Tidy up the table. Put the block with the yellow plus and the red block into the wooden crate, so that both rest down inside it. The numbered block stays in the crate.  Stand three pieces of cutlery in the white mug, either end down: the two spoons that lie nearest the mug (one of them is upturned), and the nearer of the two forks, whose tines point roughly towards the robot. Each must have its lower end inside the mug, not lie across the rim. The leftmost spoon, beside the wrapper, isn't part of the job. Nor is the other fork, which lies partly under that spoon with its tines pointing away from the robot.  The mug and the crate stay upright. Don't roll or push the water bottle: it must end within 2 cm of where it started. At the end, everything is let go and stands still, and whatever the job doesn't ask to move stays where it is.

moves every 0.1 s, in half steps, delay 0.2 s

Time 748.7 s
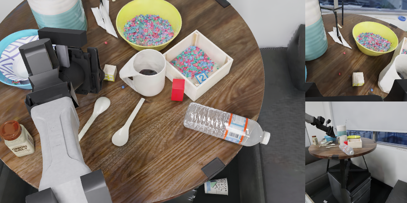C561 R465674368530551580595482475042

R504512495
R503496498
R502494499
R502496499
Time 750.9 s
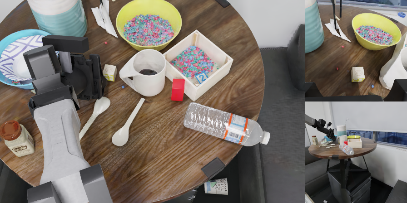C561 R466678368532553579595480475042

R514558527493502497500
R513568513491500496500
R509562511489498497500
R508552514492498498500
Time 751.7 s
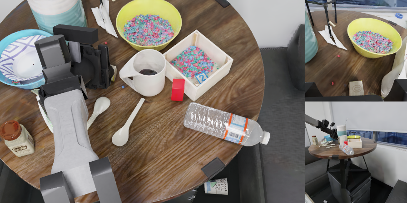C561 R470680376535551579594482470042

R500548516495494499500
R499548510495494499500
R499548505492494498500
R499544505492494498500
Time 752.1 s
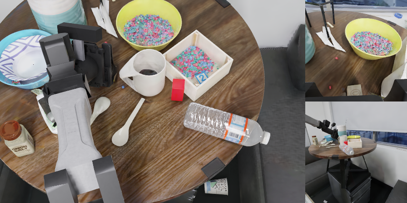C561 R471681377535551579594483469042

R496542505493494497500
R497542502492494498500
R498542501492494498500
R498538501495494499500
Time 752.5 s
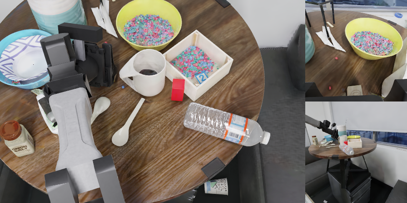C561 R471682378535551579594483469042

R500524500496496498500
R499508503
hold
hold
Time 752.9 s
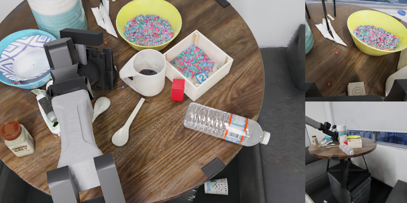C561 R471686377534553577594481472042

hold
R499500503501500502460
R499500503501500502460
R499498503501500502471
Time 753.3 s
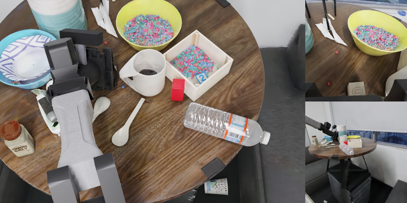C561 R471687378534553578594480473031

R499500503501502502472
R499498503501502502472
R500500500501500502472
R500488496500502500490
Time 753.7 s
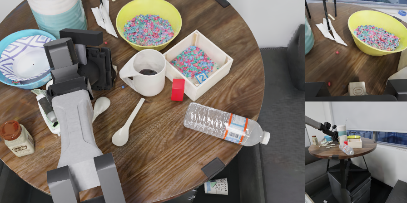C561 R471686378533553578594481473029

R499476491499504498490
R487460489500506496490
R474444488500506493490
R462422511509502495490
R452414529514496496490
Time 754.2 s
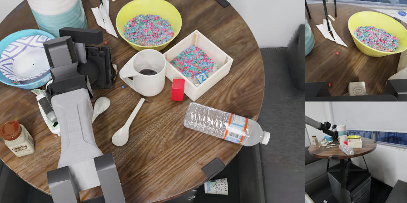C561 R471683379534552578594480472029

R480392536518486499490
R520374533516480500490
R570376523509476499490
R612350523513476502490
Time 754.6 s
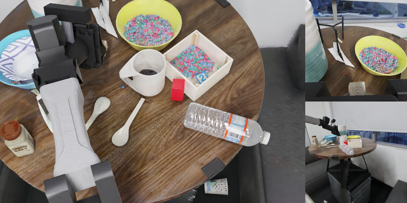C561 R466670386529544585596485475029

R647346514512478504490
R655346505510478505490
R649380484504478507490
R637424471494478506490
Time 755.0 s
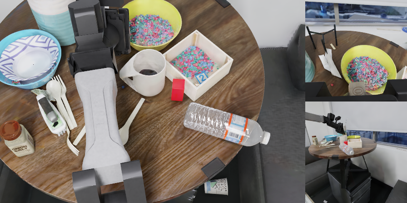C561 R490659391523543587597488480029

R627484463483484503490
R625528459476492503490
R604560463474500499490
R586586472475506497490
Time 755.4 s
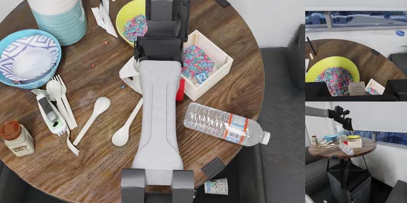C561 R518655389519546586598491483029

R550606482475504497490
R527616486475502497490
R504596491480500498490
R498566492487500498490
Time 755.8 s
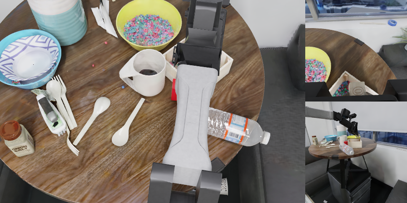C561 R532670387524555580597489478029

R492534495493500497490
R491522496495498496490
R491518496
R492520495493500497490
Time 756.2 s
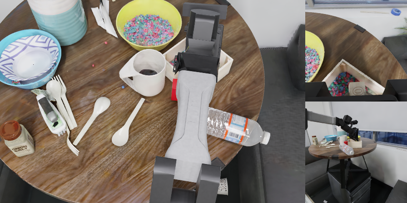C561 R532677386524558578597489479029

R491520494493500497490
R491518494493500497490
R492510495
R492504495
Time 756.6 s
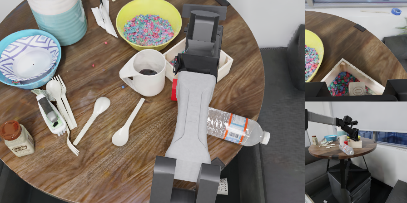C561 R532679386523559577597488479029

R494504494496500498514
R495506496496500498514
R495504496497500499514
R495504496
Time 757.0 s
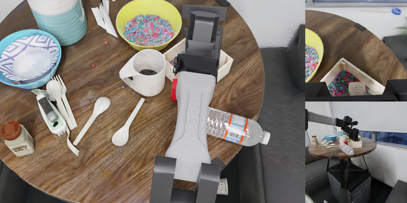C561 R532679386524559577597488480042

R495504496
R497504495
R497504495
R500504496
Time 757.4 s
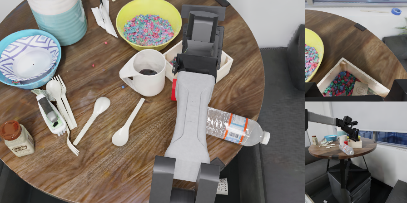C561 R532679386524559577597487480041

hold
R500494500
R500494500
R500494500
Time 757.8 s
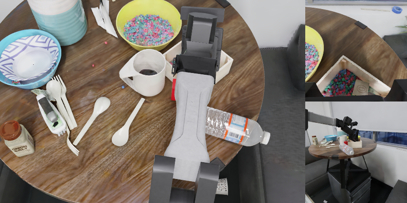C561 R532681385524560576597487480041

R500494500
R500494500
R500494500
R500494500
R500494500
R500494500
R500494500
R500494500
R501494502
R501492502
R501492502
R501492502
R501492502
R501492502
R501492502
R501492502
R501492502
R501492502
R501492502
R501494502
R501494502
R499480498
R499468494
R496428486504500500500
R494388478506500499500
R488368479513498502500
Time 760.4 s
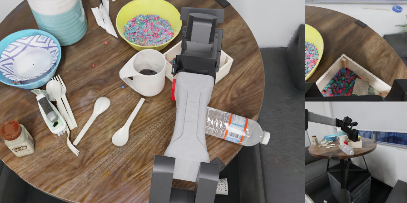C561 R532680385524561576597487480041

R483366484518496503500
R468412454511494507500
R454460425501492513500
R435504397491490520500
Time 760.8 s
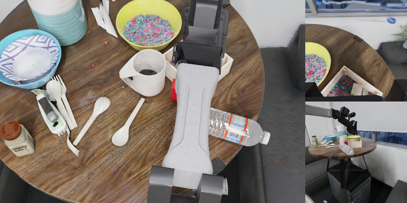C561 R531657381524554581597488479041

R420510394494490520500
R419514409495490519500
R425512426499490517500
R445520463504492514500
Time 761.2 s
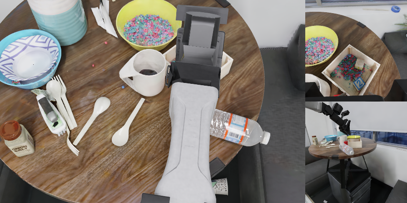C561 R522661359517565574598493483041

R461538482503496512500
R476544503502498511500
R482542513501498509500
R485526518504498507500
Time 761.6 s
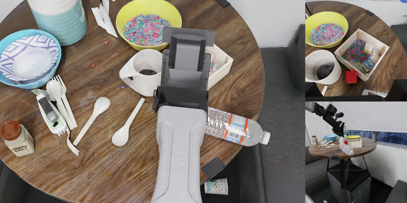C561 R516665351513568572599496486041

R485524518503498505500
R486526515501498506500
R487528513500498504500
R487528513
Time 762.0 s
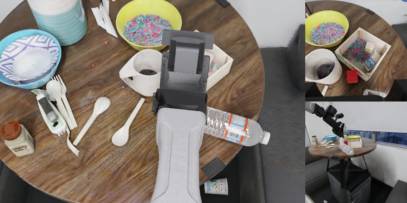C561 R516664352512567573599497486041

R487528513500498504500
R489530509499498505500
R493532504496498505500
R497530499495500503500
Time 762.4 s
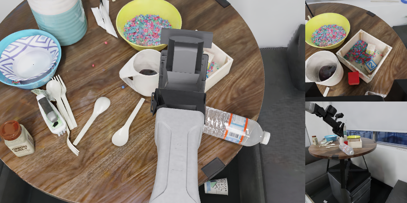C561 R515664354511565575599498487041

R498518497
R501506497
R503496501
R503494501
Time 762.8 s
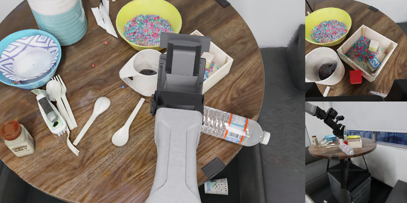C561 R514668354510567573599499487041

R501496502
R501496502
R500496500
R501496502
R503496501
R501496502
R500496500
R500496500
R501496502
R500496500
R501496502
R500496500
R501500509502498499500
R500504516504498500500
R501520529504496500500
R502532538503494498500
R503538540502492499500
R503524531503492498500
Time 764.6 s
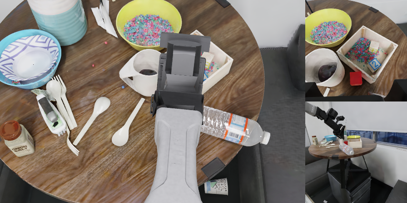C561 R514671356510567574599499487041

R502510527506492499500
R507502526508494498500
R508504525506494499500
R509512523503496498500
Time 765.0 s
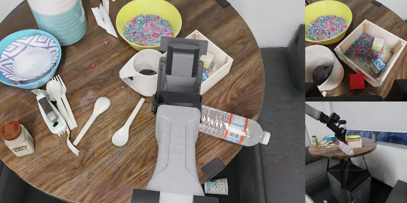C561 R514676358509568573599500488041

R509514518
R508508516502496496500
R509504518502496496500
R507506519502496496500
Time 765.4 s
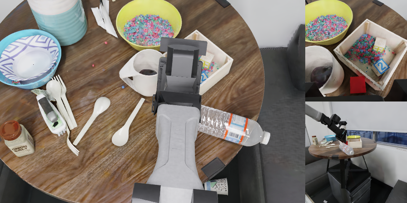C561 R514679359508568573599500488041

R509504518502496496500
R508502514
R509498511
R507496512503496498500
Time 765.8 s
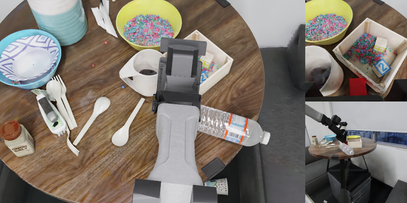C561 R514681360508568573599500488041

R507496512503496498500
R505496511
R504498507
R504500502
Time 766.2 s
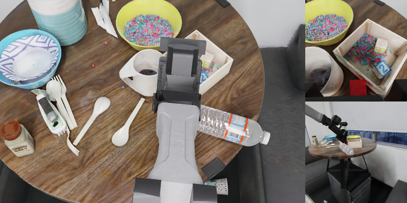C561 R514680361508567573599500490041

R504500500
R504502500
R504502500
R504502500
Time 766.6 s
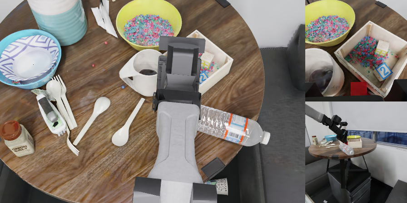C561 R514680362507567574600500491041

hold
hold
hold
hold
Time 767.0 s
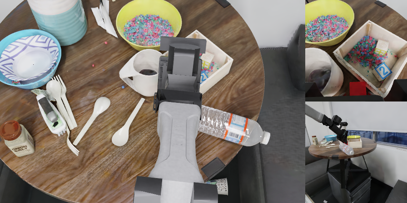C561 R514680362507567574600500491041

hold
R500498500500500500460
R500500500500500500460
R500500500500500500473
R502500499500500500475
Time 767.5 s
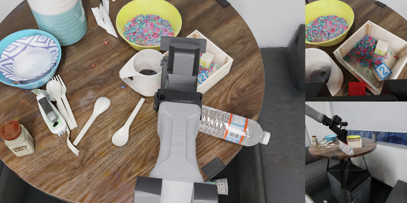C561 R514680362507567574600500491026

R502500499500500500475
R502500499500500500475
R497486495
R494472490500502500490
R482442471500506504490
R470414455499508510490
R460392426496512516490
R454378404494514520490
R463378412493514516490
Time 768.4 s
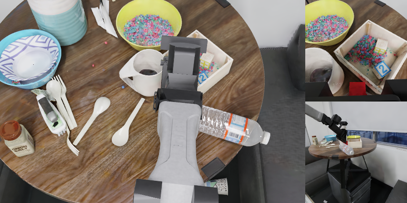C561 R514675359507568573599502488026

R473394425492512510490
R499438471488506500490
R522464513489504493490
R538464571504498488490
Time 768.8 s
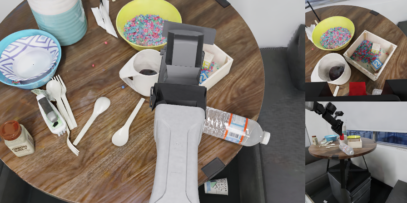C561 R511658352507568573599507484026

R548482606513492487490
R550528603508488490490
R546554591506484494490
R529578567496482498490
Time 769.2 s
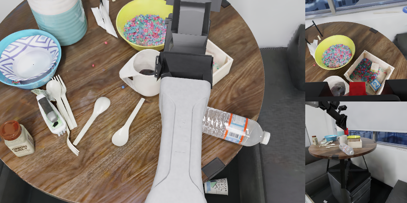C561 R518650370508559581599504487026

R513586556491482501490
R498580539491484501490
R490578522489488502490
R488574503487492501490
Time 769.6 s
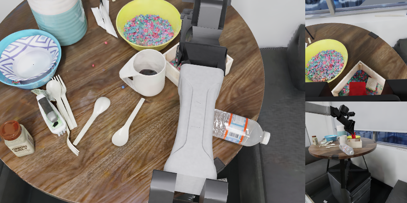C561 R524663383504558581600503493026

R490566499487494501490
R489550493489496502490
R489534493491496501490
R489520490494496501490
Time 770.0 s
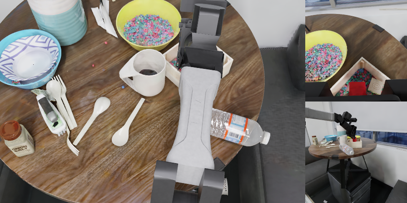C561 R523674384502562578600503495026

R489518490494496501490
R489518490494496501490
R489518490494496501490
R489518490494498501490
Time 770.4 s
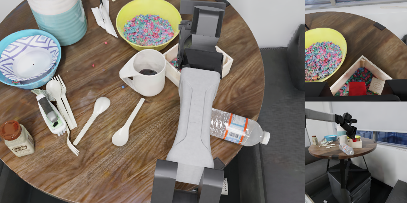C561 R523674384502562578600504495026

R490518492494498501490
R492518491493498500515
R493514492496498500515
R493514492496498500515
R493512492
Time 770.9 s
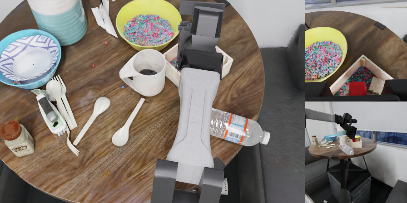C561 R523675384501563578600504496041

R497496499
R498488501
R499488503
R499488503
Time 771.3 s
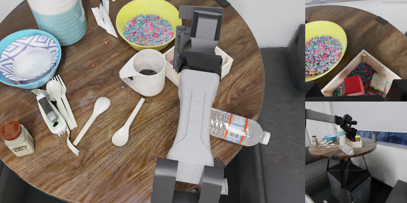C561 R523678383501565576600504496040

R501488502
R501488502
R501488502
R499490503
R499490503
R501490502
R501490502
R501490502
R499490503
R501490502
R500492500
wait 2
R500482496
R499466491
R500416484504500500500
R499366479511500498500
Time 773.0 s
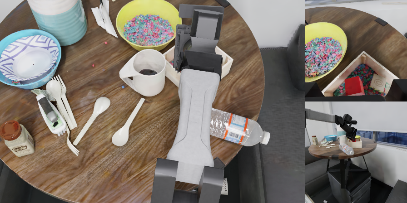C561 R523677382501565576600504496040

R503338477521506499500
R505326478532512502500
R497364437525522506500
R489418401515534510500
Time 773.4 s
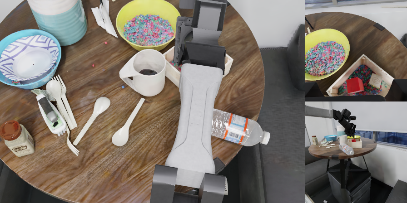C561 R522660379501561579600503496040

R460480379503540510516
R436510382502544508516
R402530396503544505507
R384538404505544504500
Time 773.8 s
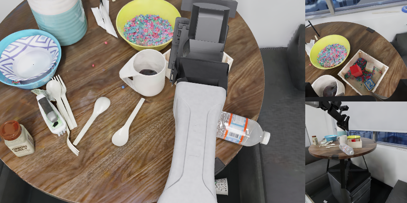C561 R517652358511561578598506482059

R386544408505544504500
R396548406504548502500
R408556413503546501500
R410566421500542500500
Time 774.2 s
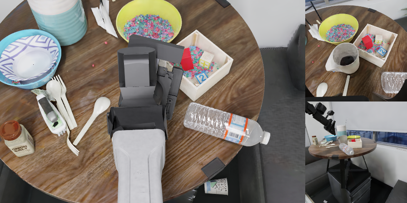C561 R493660340519566573596505471056

R427576446499530498500
R445584463496522498500
R481580481495518496500
R506582491492518495500
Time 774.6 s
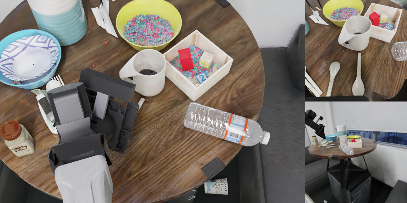C561 R476668329525566570593503464056

R517568494494516494500
R516552495496512498500
R512538497499510498500
R511536498499510498500
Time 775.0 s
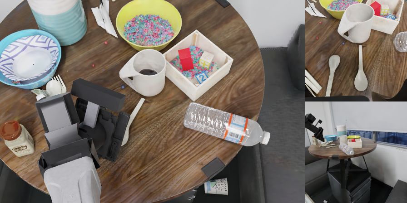C561 R475674328528568567592501460056

R511536498499510498500
R512536497499510498500
R510534497499508498500
R507524496
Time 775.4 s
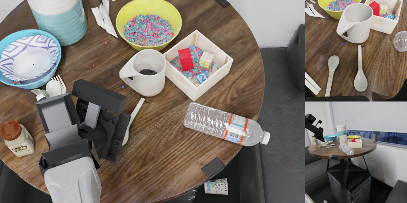C561 R475675328530568567591501459056

R503508501
R500498504
R500494504
hold
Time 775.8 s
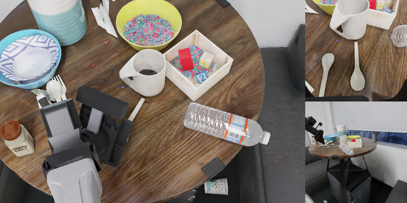C561 R476678328532568566590500456056

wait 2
R498502508503498501500
R497504518505496501500
R505520527503496501500
R512536528
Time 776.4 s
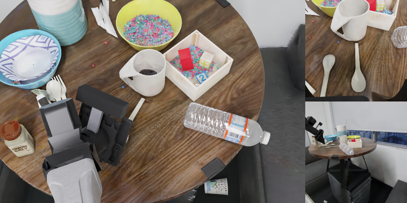C561 R476678329532567568590502456056

R517544525497494499500
R512536521497492499500
R505526516497492499500
R500524512497492499500
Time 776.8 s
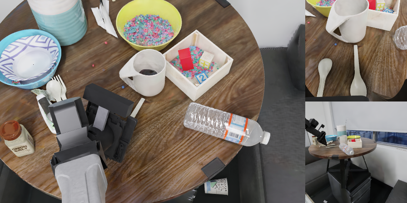C561 R479683333533566567589502454056

R500524507496492500500
R500520507496492500500
R501520506496492500500
R502520503495492499500
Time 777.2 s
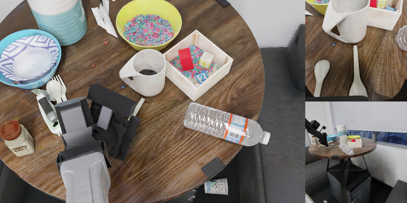C561 R480686334533566567589501454056

R499518503495492499500
R498516501495492499500
R497514499496492500500
R496510500496494500500
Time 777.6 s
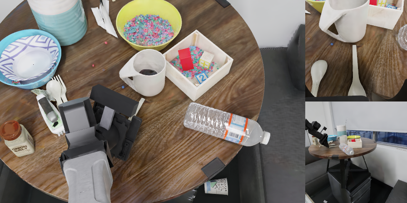C561 R481688334534567567589501455056

R497510499496494500500
R497512499496494500500
R497510499496494500500
R497508499496494500500
